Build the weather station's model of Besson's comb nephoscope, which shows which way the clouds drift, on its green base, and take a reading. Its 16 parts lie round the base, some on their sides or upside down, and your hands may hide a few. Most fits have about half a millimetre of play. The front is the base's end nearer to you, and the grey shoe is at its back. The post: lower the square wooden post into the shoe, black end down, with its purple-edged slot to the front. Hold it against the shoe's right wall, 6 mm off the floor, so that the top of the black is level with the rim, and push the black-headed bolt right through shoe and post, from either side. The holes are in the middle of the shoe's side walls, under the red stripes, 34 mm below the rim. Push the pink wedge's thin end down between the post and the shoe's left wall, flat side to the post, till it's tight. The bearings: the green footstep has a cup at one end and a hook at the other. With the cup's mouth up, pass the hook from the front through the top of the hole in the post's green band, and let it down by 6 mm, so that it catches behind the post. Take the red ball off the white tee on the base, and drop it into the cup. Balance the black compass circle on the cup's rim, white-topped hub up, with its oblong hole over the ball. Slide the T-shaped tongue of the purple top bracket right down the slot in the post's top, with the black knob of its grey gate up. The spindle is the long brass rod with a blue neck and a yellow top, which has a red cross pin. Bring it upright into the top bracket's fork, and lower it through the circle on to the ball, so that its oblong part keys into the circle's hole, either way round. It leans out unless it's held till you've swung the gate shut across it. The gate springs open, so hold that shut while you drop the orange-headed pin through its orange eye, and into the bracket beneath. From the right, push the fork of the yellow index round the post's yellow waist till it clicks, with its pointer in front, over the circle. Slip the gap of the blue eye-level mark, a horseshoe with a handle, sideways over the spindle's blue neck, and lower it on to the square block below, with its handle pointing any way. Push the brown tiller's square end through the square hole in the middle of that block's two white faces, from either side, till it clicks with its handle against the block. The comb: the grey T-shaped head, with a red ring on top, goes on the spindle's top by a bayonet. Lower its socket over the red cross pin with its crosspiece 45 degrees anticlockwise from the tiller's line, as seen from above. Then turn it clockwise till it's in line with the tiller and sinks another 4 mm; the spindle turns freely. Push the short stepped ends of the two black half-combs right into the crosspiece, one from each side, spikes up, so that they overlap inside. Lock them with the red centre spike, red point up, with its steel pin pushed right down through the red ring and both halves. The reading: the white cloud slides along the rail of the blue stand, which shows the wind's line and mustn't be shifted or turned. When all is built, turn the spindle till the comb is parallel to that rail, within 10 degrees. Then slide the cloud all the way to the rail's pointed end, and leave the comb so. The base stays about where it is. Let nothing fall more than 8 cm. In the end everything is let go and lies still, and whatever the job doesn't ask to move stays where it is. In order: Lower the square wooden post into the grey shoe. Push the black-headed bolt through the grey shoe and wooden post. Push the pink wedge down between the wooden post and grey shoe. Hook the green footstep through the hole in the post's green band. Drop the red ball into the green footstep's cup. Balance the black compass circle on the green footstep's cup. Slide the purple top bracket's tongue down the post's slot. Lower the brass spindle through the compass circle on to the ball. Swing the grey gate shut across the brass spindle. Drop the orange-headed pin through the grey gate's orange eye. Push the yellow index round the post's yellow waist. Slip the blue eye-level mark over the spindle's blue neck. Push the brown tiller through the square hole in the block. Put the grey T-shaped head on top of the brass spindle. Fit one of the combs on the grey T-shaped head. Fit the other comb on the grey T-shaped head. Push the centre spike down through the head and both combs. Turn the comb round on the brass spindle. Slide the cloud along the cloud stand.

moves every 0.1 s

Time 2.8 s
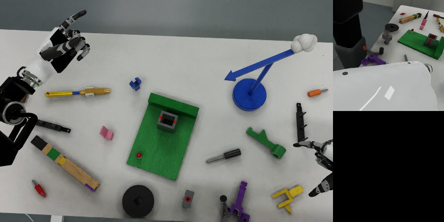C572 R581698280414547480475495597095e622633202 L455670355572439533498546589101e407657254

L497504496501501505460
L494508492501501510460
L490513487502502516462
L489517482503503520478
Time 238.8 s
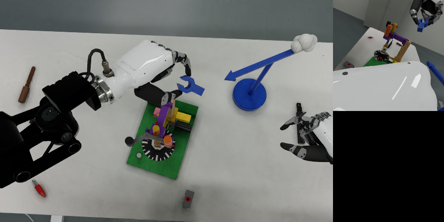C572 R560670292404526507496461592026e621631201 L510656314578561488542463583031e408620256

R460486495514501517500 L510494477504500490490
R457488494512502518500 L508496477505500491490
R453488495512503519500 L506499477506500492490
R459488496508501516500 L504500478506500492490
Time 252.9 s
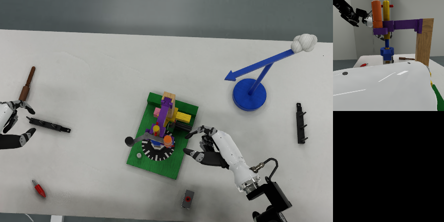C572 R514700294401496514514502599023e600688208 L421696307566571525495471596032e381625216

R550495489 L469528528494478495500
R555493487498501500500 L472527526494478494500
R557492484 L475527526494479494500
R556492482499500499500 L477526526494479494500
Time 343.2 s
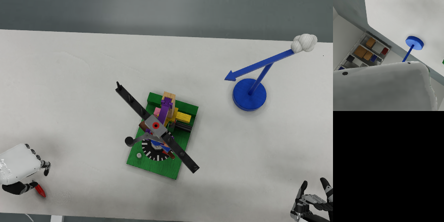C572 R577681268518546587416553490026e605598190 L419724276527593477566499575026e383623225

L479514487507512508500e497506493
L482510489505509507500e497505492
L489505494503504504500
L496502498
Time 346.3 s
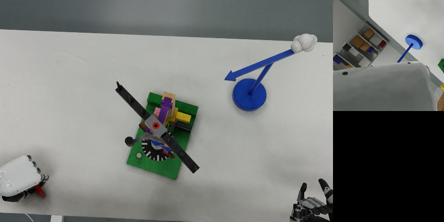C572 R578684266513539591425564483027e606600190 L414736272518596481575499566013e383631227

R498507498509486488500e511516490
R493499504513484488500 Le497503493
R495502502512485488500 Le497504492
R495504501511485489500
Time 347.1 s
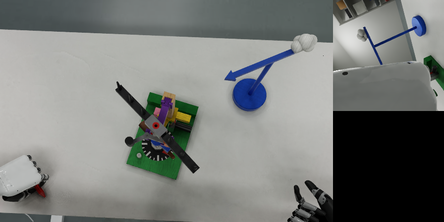C572 R574687267477509597464592483027e612608189 L414736272518596481575499567013e382632226

R491500504513485490500
R490499504514486491500 Le498503493
R489498504514486491500 Le498503493
R489497504514486490500
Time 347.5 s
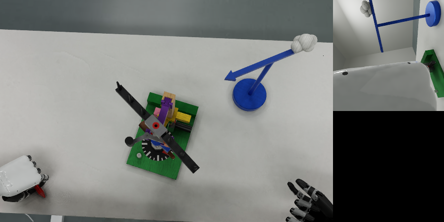C572 R570687268456495590482598496027e614612190 L414736272518596480575499566013e382632224

R489496505515486490500
R488496505515486491500
R487495505515486492500
R487494505515486492500
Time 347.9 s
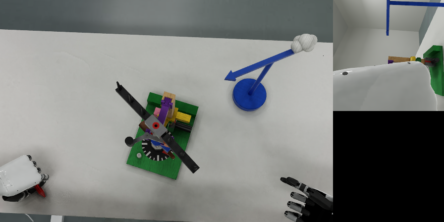C572 R565686270437485576496599516027e616616191 L414736272518596481575499567013e382632224

R487494505515487492500
R487494505516487492500
R486493504516486492500
R486492504516486492500 Le498503494
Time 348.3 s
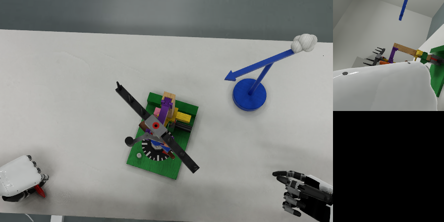C572 R560684273420480557504592538027e618620192 L414736272518596481575499566013e382632224

R489493503513490494500 Le498503493
R492495502509493496500
R492496501508493496500
R492495502508493497500
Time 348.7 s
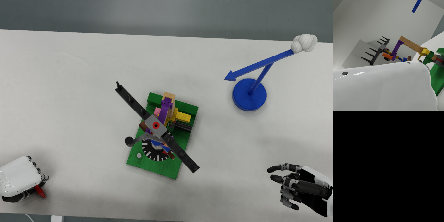C572 R557682274412480544506586551027e619622193 L414736272518596481575499566013e381633223

R489494502512490495500 L501494501
R487493502515487493500 L500490500
R485491501516486493500 L500485501
R486491500516486493500 L501481502
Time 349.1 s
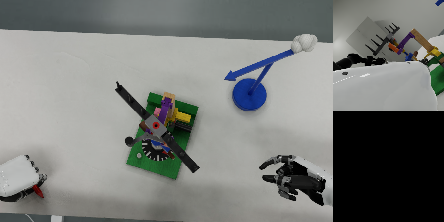C572 R552679274404484522504572569027e620626195 L414732272518596480575500566013e381631221

R486492499516486493500 L508482508501498498493
R486493500516486493500 L515485514500496497493
R485493499516486493500 L531491518498495494493
R486493498516485493500 L544496521497494491493
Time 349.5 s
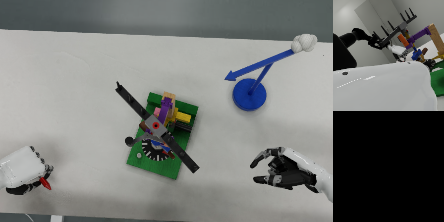C572 R547677274400495498496554584027e621631198 L423727277525594479570497572013e381630222

R486493496516485493500 L556500515493494487493
R487494497516485494500 L561501508490493485493
R487495496515485493500 L563501500488494485493
R488495496515485493500 L563501494487496485493
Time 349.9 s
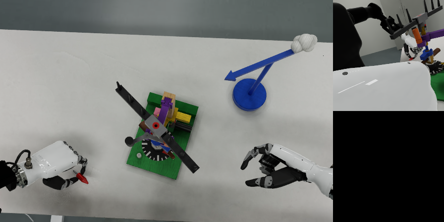C572 R542675273403510476481535592027e622635201 L447728278546583468561497579013e384638230

R489496495515485493500 L562500489487496484493e507526514
R490498495515485493500 L562498485486496484493e508528512
R491498495515484492500 L561495483484497483493
R491499495514484492500 L560492483485497483493
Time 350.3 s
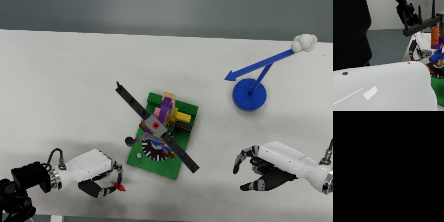C572 R538675271414530459463519591027e622639206 L472728271565562455555502583013e388648236

R492499496514485492500 L559489483485497483493
R493500496514484492500e497503514 L559486481484497483493
R495501496513484491500 L557483483484497483493
R496500497514484490500 L556480485485496483493
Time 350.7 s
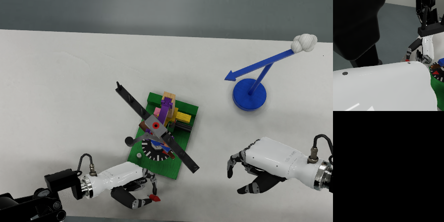C572 R536676269428548450447510584027e621640211 L493723264577537448553509585013e394657240

R497502498513484490500 L554476489485495483493
R497503498512484490500 L552473490484495483493
R498504499512484490500 L549471494485494483493
R499504499512484489500 L546470497485493483493
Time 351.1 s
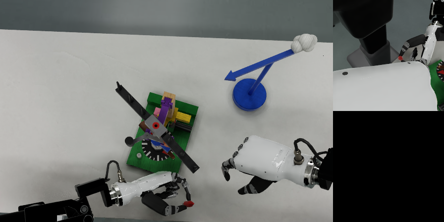C572 R536678268454571446428507569027e619642219 L517712259587502451548519586013e403670242

R500505500511484488500e493488517 L542469501485493483493
R500505502510484488500e493484518 L538468505485492484493
R500500506512485488500 L531469510485491485493
R499503504509485488500 L526470511485491485493
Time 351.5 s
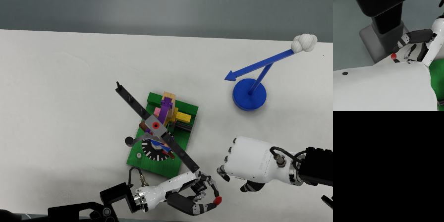C572 R537681269478583449418512556027e616638225 L531701260589477462544527585013e412678241

R496504501506487490500 L518477512488492488493
R493503500504489493500e490485515 L512483510491494491493
R495501499501494497500e494486507 L505491508496496495493
R497493503 L501496504499498498493
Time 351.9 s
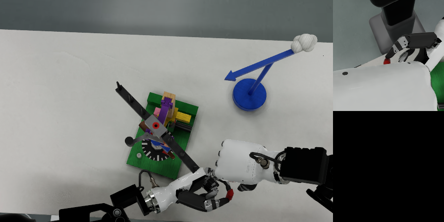C572 R535683269495587451412519544027e613634231 L537694262588462472541534585013e417683239

R500498501 L499498504
L499498503
L498498503
L498498503
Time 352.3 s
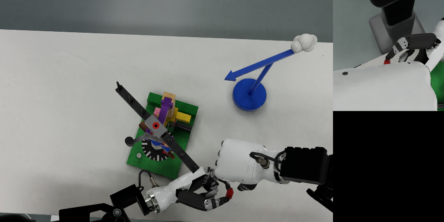C572 R535683269495587451412519544027e613634231 L537694263588462473541534585013e417683239

L499498502
hold
hold
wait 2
R499505496501500499493
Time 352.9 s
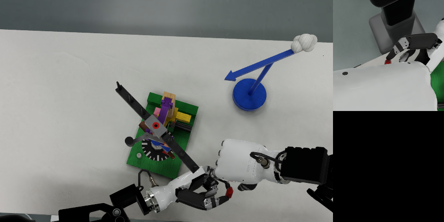C572 R535683269495588452412519544027e613634231 L537694263588461474540534585013e417683239

R499510492501501498493
R499512490
R500511492e502494495
R500509493e502492495
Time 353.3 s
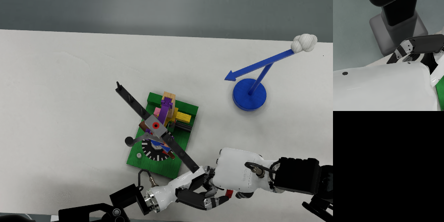C572 R535688265496587451413521544027e614634230 L537694263588461474540534585013e417683239

R499503498
R499503498
R500501498
hold
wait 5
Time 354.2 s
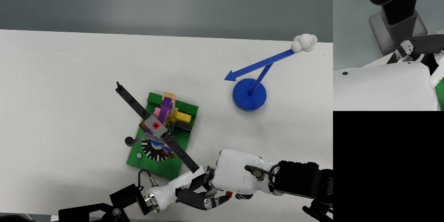C572 R535689265496588452413520545027e614633229 L537694263588461474540534585013e417683239

R499500500500500501476
R499500500500500500476
R500500500500500500492
R500500500500500500492
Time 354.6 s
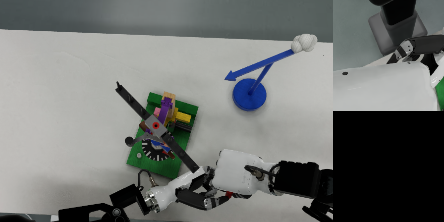C572 R534689265496588452413520545013e614633229 L537694263588461474540534585013e417683239

R500500500500500500492
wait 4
L500500500500500500522
L500500500500500500522
L500500500500500500510
hold
